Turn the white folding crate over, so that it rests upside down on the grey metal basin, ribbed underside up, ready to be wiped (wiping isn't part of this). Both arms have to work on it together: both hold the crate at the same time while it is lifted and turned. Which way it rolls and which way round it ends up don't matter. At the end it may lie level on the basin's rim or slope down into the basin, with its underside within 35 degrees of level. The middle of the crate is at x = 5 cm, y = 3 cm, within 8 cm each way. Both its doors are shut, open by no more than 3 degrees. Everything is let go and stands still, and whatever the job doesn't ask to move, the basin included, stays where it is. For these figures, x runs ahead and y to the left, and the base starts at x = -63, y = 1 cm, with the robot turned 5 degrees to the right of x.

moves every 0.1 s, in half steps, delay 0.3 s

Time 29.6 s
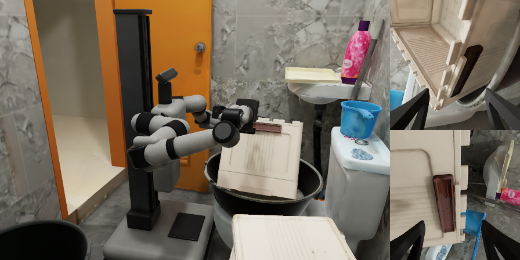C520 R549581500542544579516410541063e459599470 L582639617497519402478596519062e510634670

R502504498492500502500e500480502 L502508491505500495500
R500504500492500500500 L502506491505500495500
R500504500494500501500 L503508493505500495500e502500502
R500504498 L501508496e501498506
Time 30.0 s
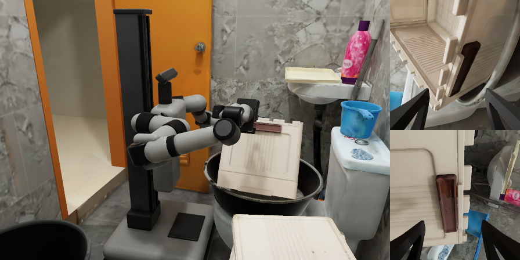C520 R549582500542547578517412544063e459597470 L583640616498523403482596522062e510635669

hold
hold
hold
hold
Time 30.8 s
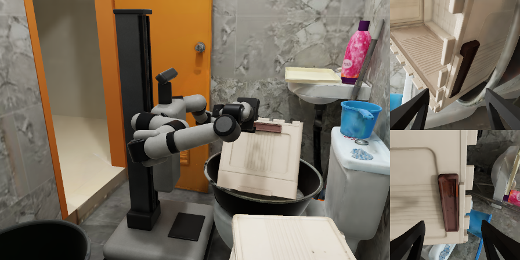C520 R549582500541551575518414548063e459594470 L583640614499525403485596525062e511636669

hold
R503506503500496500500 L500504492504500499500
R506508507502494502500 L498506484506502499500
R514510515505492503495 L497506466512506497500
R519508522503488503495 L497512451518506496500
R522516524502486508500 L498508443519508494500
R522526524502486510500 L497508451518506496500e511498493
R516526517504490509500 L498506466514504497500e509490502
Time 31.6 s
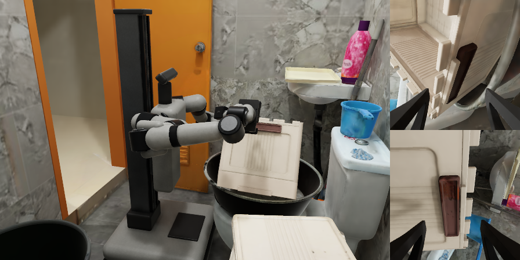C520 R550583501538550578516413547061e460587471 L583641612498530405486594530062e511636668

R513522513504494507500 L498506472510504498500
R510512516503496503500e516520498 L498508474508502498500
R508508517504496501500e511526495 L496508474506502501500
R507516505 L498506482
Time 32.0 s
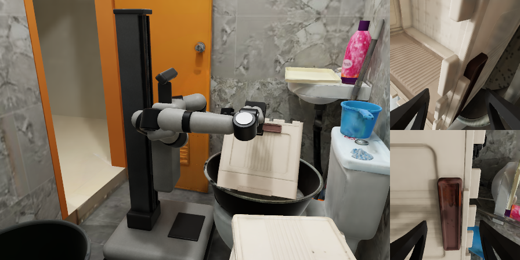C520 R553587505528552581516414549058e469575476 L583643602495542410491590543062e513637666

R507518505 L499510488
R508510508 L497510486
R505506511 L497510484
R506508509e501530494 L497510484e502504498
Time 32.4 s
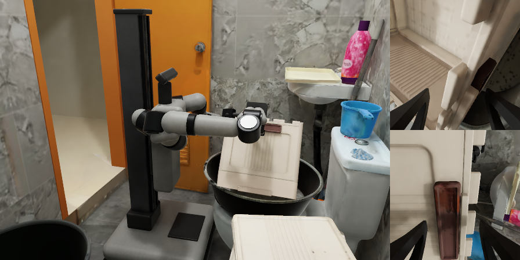C520 R554587508525550583515414548058e471577475 L583643599495545411492589545062e513637665

R504510509e500532492 L497510486e502502500
R504516507 L497508488
R503512503503500503460 L499506494500500500481
R501506504502500502460 L499506496500502500481
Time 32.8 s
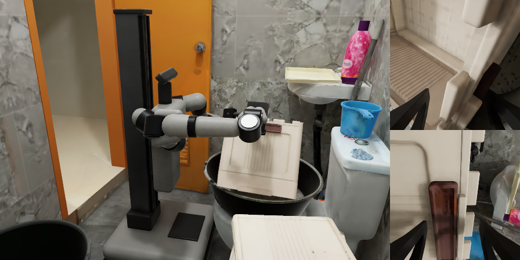C520 R555588510526550582514414548058e471580475 L583645596495546411492589546062e514638664

R501504504500500502460e500516498 L499502496498502500491
R500502502502500500463e500516498 L499496494
R501502504502500500463 L497496495
R501502504502500502463 L497496495
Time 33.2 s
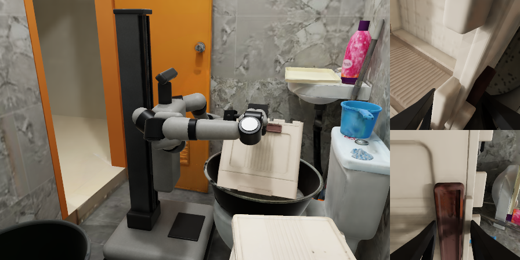C520 R556589510526551582516414548037e471581474 L583646596495547412492588548047e514638664

L499498496498500500506
L499498496
R499500504 L499498496
R499502504 L499498496
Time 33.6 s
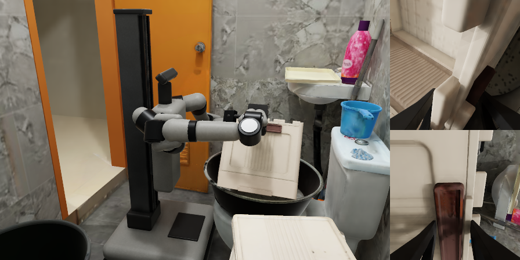C520 R556590510526551582516414548037e471583474 L582646596494547412493588548047e514638664

R499502504
R498504502
R498504502
R499502504
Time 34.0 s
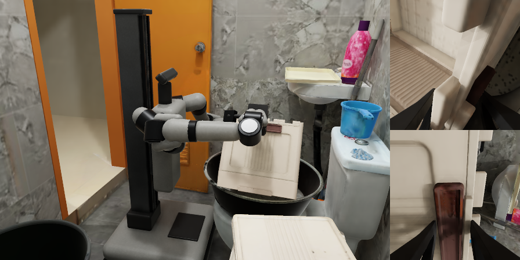C520 R556590510526551582516414548037e471583474 L582646596494547412493588548047e514638664

R499502504
R501502504
R500504502
R500500502 L499494496
R498494502 L499490496
R498486500502500500490 L498476498
R498480498503498497490 L498462498
R498472490507498496490 L500442498494502499508
R497462486508498492490e506502501 L500424498489504498500
R497454486510498490490e504504501 L502410500489504496509
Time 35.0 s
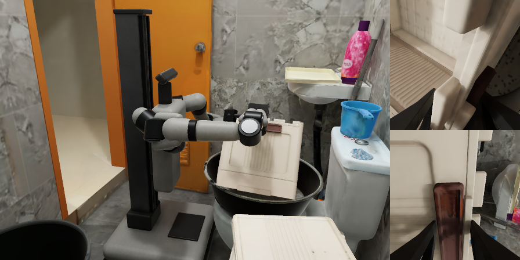C520 R556589509525550583518414547037e471582474 L582646596494548413491587549047e514637665

R494456483510498492490 L500404500487504497500
R497472486508498492490 L500432500491502496500
R497470495506498490490e504514499 L500434502491502496514
R498466492508496492490 L499422506487504497500
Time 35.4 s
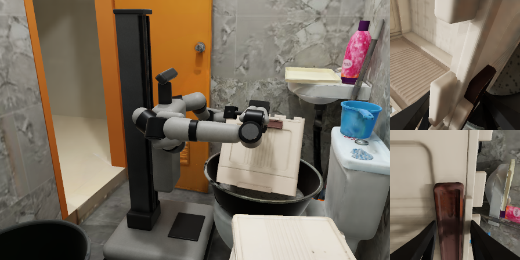C520 R555584506525544586517411541037e472581475 L582634596492544411491589545049e515631668

R497468488511498493490 L501422506488504494494
R501470494510500492490 L503426514488504494488
R499468496508498490490e502526498 L500422516487504497492
R499470496508498490490e503516495 L499420513488504494500
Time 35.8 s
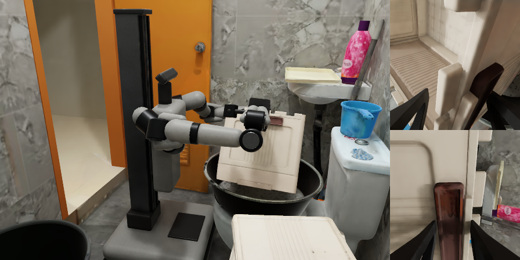C520 R555580504524539589515408536037e473582474 L581622597489538408491591539061e516625670

R496474493513500495490 L493412514487506495500e505454505
R493470497513498493490 L490404519484506493500
R491470504510496492490 L490416521486504493500
R486474509510496492490e493522495 L487418523486504493500
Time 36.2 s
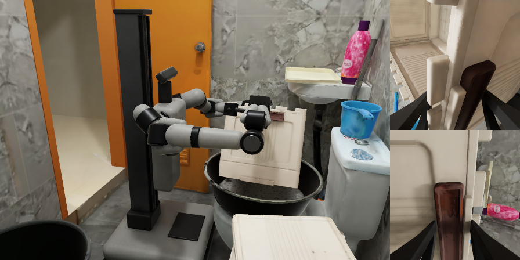C520 R555576503525531592512405529037e473586474 L582611600488532406491594533053e517618671

R482478512510496492490e487528495 L479418527485506495500
R486480509511498495490 L481424525487504495509
R484490512514500499490 L478424528486502493500
R477494515516498498490 L471420533486504491500
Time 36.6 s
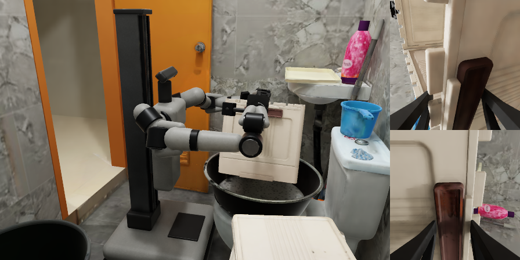C520 R553573504524524594507403523037e472589473 L579599604484523404492597525054e517612673

R478488513509498494490 L472436523488504492500
R475488518506498492490 L470446523490504492506e481484515
R470496521509498494490 L465448528487504495500e477490517
R479500515507498496490 L472460521490504494500
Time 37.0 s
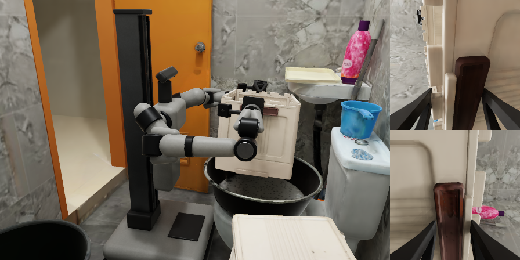C520 R550573505524514596507401513037e469593472 L576588609482514403493599516054e514606676

R481506515505500497490 L473476516495502495500
R477504517505500495490 L471474519495502495500
R478502513505500497490 L474470514493502495500e485516507
R484502510503500497490 L478478511495502495506e492536502
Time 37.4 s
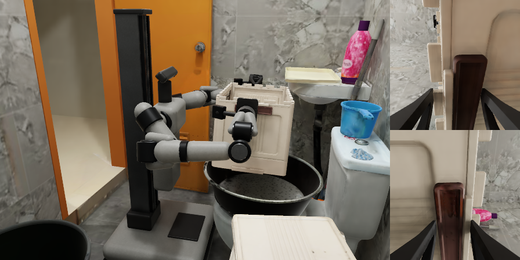C520 R545573509523507597504400506037e464598472 L570580615480506402496600507052e510604679

R484500512501500496490 L478486511493504495500
R488500509502500498490 L481486508495502497500
R491498506e489492496 L484482504
R491496506502500498490e491488496 L487482505
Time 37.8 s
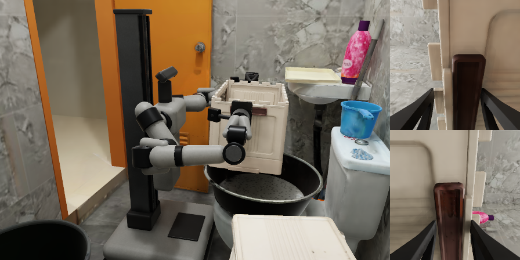C520 R542575511523503597502400502037e460602471 L566577618480502402497600502051e507608680

R489490507499500494490 L486484503499502496500e499514496
R489484505498500492490 L488482501499502494500e503512495
R494488501 L491488498499502494490
R496488501 L495494495501500494490
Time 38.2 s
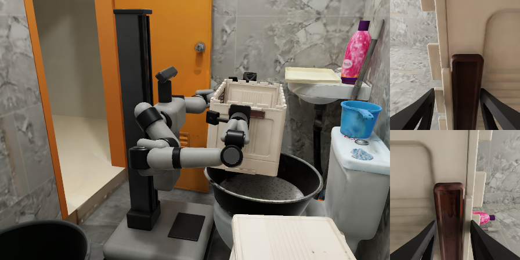C520 R540577513522500597504400499037e458603471 L564577620479500402497600501050e506611681

R496488501 L495496495503500493460
R496490501 L495494495503500495460
R496488501 L495490495503500495463
R496490501 L495492495503500495463
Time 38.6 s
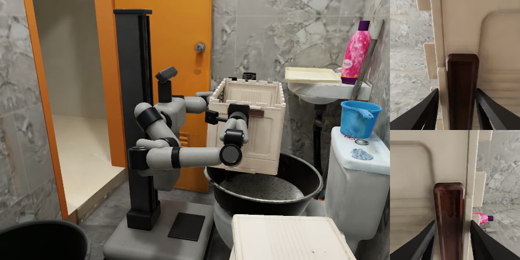C520 R540577513522500597503400499037e458603471 L564577621479498402497600499039e506613680

R496490501 L495490495503500495463
R496490501 L495490495
R498490500 L495490495
R498492500 L495492495
R498492500 L497492495
R500492500 L497492495
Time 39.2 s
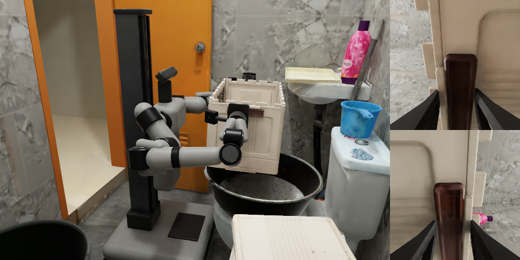C520 R540577513523500597502400499037e457603471 L563577621479498402498600499038e505614680

R500494500 L497492497
R500494500 L497494497
R500494500 L497494497
R500494500 L497494497
R500494502 L497496497
R500496502 L499496496
R500496502 L499496496
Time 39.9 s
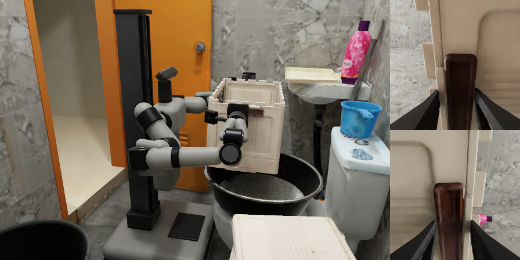C520 R539576513522500597501400499037e457603471 L563576621479499402498600499038e505614680

R500496502 L499496496
R500496502
R500496502
R500496502
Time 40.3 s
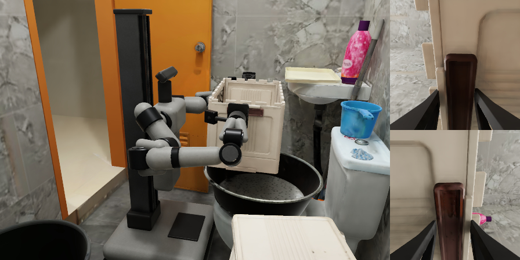C520 R539576513523500597501400499037e458603471 L563576620479499402499600499038e506613680

R500496502
R500496502
R500496502
R500496502
R504494499499500504490 L501496496500502502490
R507494496499500506490 L505496495501502506490
R515490493504500516490 L514492489505500513490
R522490489505500521490 L521492485507500521490
R529488485507500529490 L529488481509500529490
R535488482506500536490 L532488478510500535490
R536488480509500539490 L536490476510500537490
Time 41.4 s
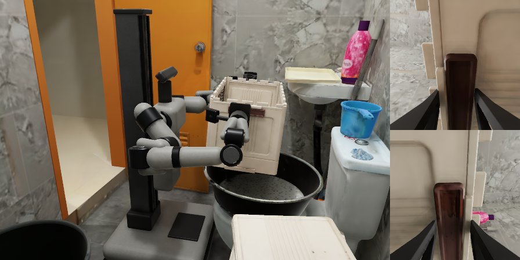C520 R540576512522500597505400499037e458602471 L564576619478499402495600500038e506612680

R536490480506498538490 L536492476510500537490
R536492480508498537490 L534490476510500537490
R535492482508498537490 L534492476510500535490
R534496480508498537490 L532494477510500535490
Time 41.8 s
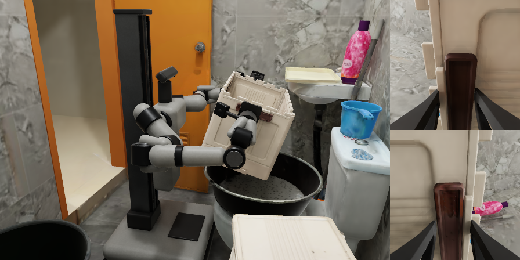C520 R548575507523500597531405493037e460599471 L572575614478499402468595506038e508603681

R533498480507498539490 L530496477508500535490
R529502483507498539490 L528506479508500537490
R529506481508500537490 L528508477508500537490
R525514482508500537490 L524512478508500537490
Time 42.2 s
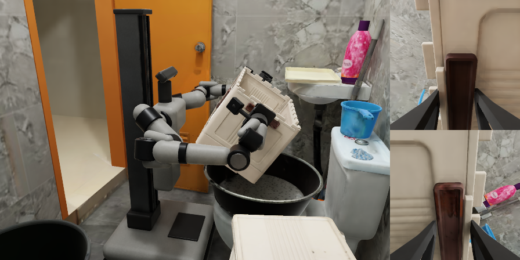C520 R555575502522500597555418487037e463595471 L579575610479500402444582512038e510597680

R523514483509498539490 L522512481508500537490
R519516485509498539490 L518518482506502538490
R515518486509498539490 L516520482506502538490
R511524485509498539490 L513524483506502538490
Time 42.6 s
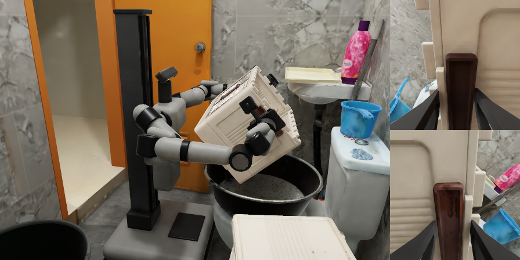C520 R560578498523500597573434483037e465593471 L583577606479501402427566516038e511596679

R511524485511498539490 L511524483506500538490
R509524486511498539490 L508526482506500538490
R507524486511500539490 L508526482506500538490
R503526487511500539490 L505526485506500538490
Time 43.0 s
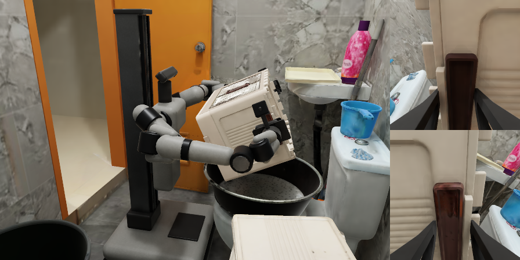C520 R564584494523501597589460479037e466591471 L587583602479501402410540520038e512595678

R502526489511498539490 L505526485504500538490
R501528494511498539490 L504528489505500540490e505508497
R501528496511500539490 L503528493505500540490
R498528502511498539490 L500532500505500540490
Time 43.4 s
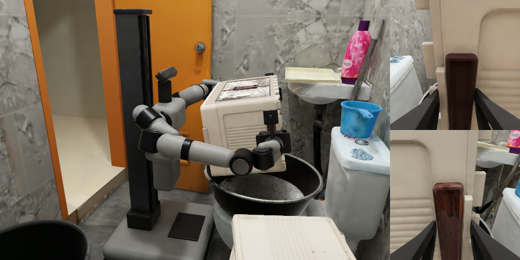C520 R565591492523501597597486478037e467589471 L589590599479502402403514521038e513594677

R498530509511498541490 L501532506505500540490
R495534513513500540490e498502498 L500532508505500540490
R493532516513500538490e496506499 L496530511505500540490
R489532515513500538490 L492532512505500540490
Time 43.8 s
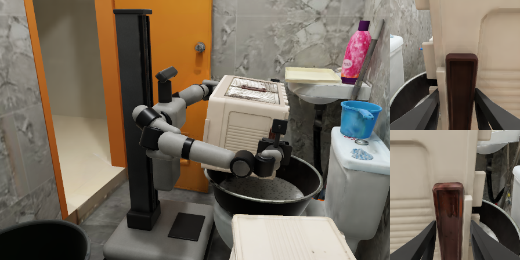C520 R565598491522501597596514478037e468587472 L589597598479502402403486521038e513595677

R485534518513498540490 L491532514505500540490
R484532518513498540490 L489532515505500540490
R482528518513498540490 L487526515505500540490
R480526519513498540490 L483526516505500540490e498504502
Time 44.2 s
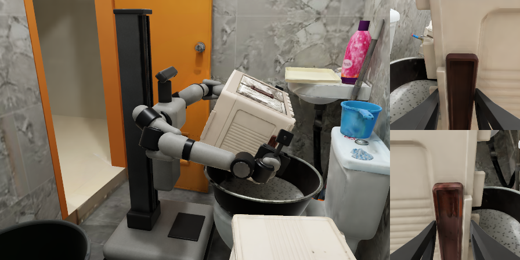C520 R564606493523501597589540479037e468588472 L588605600479502402410459518038e513594677

R478526521513498538490 L481526517505500540490e498506502
R474528520513498538490e491508498 L479530515505500540490
R470530521513498540490e491512496 L477532515505500540490
R468532522513500540490 L475532518505500540490
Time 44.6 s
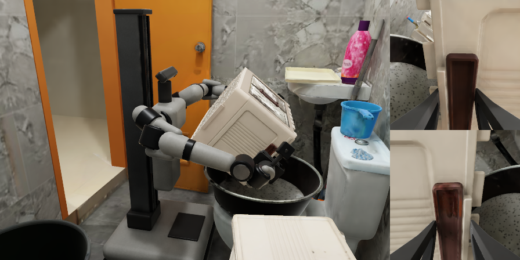C520 R561613495523501597574564482037e468587472 L585612603479502402425436515038e513594677

R466532522513500540490 L473530516505500540490
R464526522513498540490 L471526517505500540490
R466520522513498538490 L469524517505500540490
R464518522515498540490 L467522518505500540490
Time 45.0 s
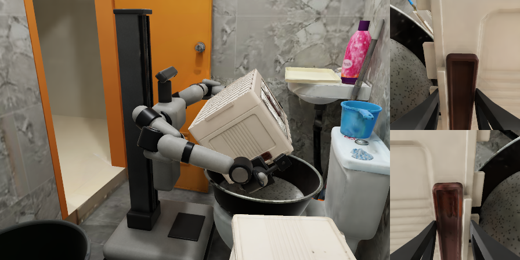C520 R556621498523502597554583486037e467588471 L580620606479502402445417510038e512594677

R464516522515500538490e487514497 L469518517504498538490
R475504518512500524490e487516495 L480508511499498525490
R479502515510500518490 L483504508500500520490e497506505
R477504515511500522490 L481506508501500522490e497508505
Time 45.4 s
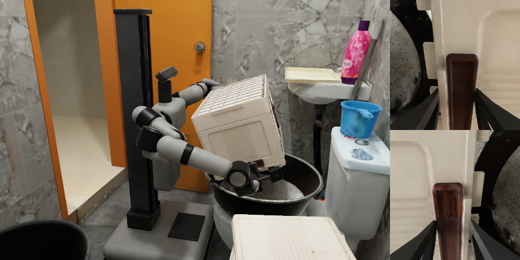C520 R550627502522502597530595491037e466588471 L573626609478502402469405504038e511593678

R475504516511500522490 L479508509499500525490
R482498512510500516490 L485504505498498517490
R486494511509500512490 L489498505499498515490
R486494511509500512490 L491496504497500513490
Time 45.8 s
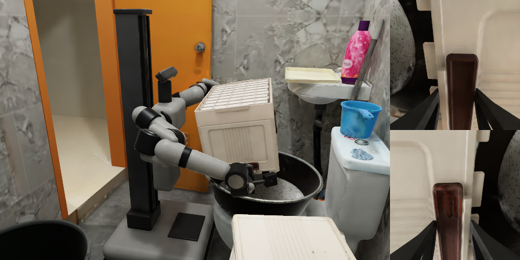C520 R546629504522503597516599494037e464590471 L570629611478503402483401501038e510593678

R486494511509500512490 L491498504497500513490
R486494511509500512490 L491500506499498513490
R488494511510500510490 L493498504498498511490
R490492510510500510490 L493496504498500511490
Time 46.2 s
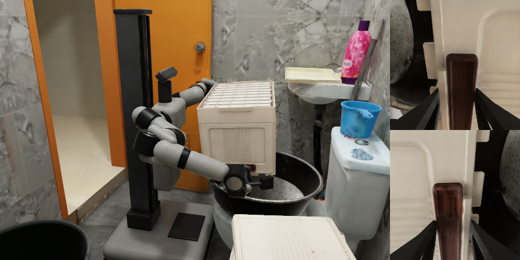C520 R543631505523503597508600495037e463590470 L567630612478503402492400499038e510592679

R488494509508500510490 L493494504496500511490
R492492508508500506490 L495496503498500509490
R495488507509500504490 L498494500
R495490507507500503490 L500494500
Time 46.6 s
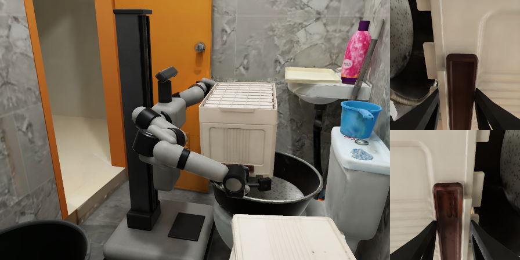C520 R542632506523503597502600496037e463590470 L566631613478503402497400498038e509592679

R497490507507500503490 L500494500
R497488507509500502490 L500494502
R497488507509500502490 L500494500
R497488505506500501490 L500494500
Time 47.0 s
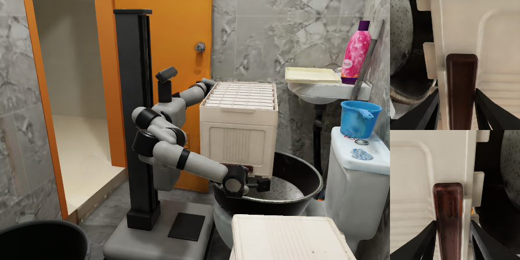C520 R541632506523503597500600497037e463590470 L565631613478503402499400498038e509592679

R499488504506500501490 L500494500
R499488504506500501490 L500494500
R499488504 L500494498
R498490502 L500494498
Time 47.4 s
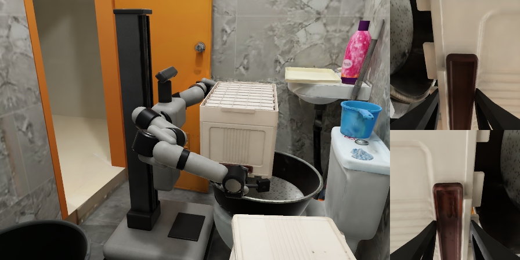C520 R541632506522503597499600497037e463590470 L565631613478503403500400497038e509592679

R498490502 L502494498
R498490502 L502494498
R500494502 L500494498
R500494502 L500494498
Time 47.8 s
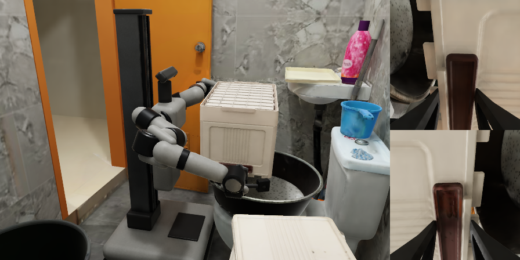C520 R541632506522502597499600498037e463590470 L565631614478502402500400498038e509592679

R500494502 L500494498
R500496500 L500494498
L500494498
L499494496
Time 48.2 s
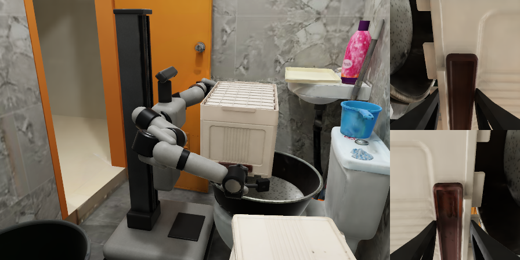C520 R541631506523501597499600499037e463591470 L565631614479502402501400498038e509593679

L499494496
L499494496
L500494498
L500494498
L499494496
L499494496
L500494498
L499494496 B502504494
L499494496 B503507489
L500494498 B504511484
L500494498 B505512482
L499494496 B505513481
L499494496 B505513481
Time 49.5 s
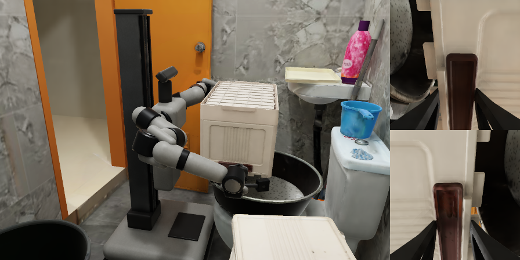C520 R541631507523500597499600500037e462591471 L566631614478502402501400498038e511593679

L499494496 B505513481
L499494498 B505513481
L499494498 B505513481
L499494496 B505513481
